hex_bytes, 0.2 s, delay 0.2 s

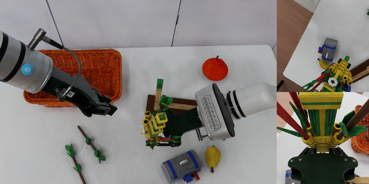R 29 587 220, -80 60 -7, -24 -21 95, 24. L -57 417 213, 59 80 6, -48 29 83, 18. Camera 764, 0 87 50, 100 0 0

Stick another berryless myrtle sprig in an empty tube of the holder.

7FD8077FC800800800FFF8CE89A89F77D88464EB31
